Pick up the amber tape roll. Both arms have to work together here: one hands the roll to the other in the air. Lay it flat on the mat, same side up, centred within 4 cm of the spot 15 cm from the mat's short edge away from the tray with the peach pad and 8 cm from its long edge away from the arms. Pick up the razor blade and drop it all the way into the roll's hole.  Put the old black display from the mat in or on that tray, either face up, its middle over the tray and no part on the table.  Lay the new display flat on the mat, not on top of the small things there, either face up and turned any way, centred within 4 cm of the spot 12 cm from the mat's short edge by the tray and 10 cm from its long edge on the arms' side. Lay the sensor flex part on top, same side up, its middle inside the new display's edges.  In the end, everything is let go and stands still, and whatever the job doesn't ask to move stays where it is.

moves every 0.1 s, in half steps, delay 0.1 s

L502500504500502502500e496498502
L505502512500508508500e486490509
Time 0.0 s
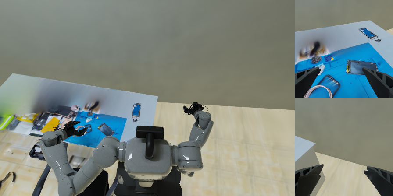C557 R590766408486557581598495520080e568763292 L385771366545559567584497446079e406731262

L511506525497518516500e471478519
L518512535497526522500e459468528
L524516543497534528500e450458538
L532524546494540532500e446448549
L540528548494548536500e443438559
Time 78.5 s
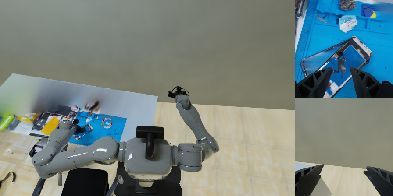C557 R564760438498557582600500503079e601741318 L369803367502594534600500494033e385696282

L502472504500500500540
L502470502500500500540
L502468504502502500532
L502468504502502500513
L502468502500500500505
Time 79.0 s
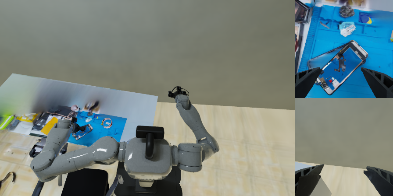C557 R564760438498557582600500503079e601741318 L369796367502594534600500494078e386695279

L502468502
L502468504
L502472502
L502484502
L502494502
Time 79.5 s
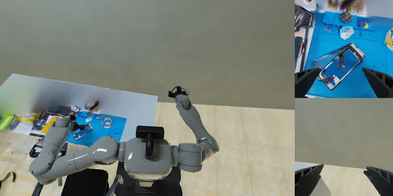C557 R564760438498557582600500503079e601741318 L369790368502594534600500495078e386695276

hold
hold
hold
hold
hold
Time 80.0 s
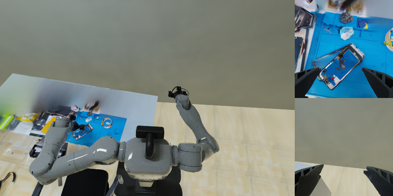C557 R564760438498557582600500503079e601741318 L369789368502594534600500495078e387695276

hold
hold
hold
hold
hold
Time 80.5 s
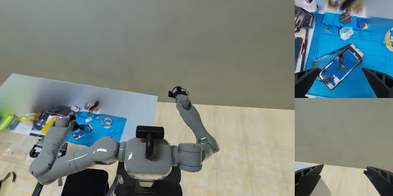C557 R564760438498557582600500503079e601741318 L369789368502594534600500494078e387695276

hold
hold
hold
hold
hold
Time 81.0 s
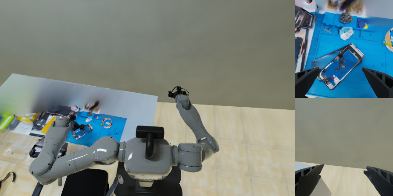C557 R564760438498557582600500503079e601741318 L369789368502594534600500494078e387695276

done
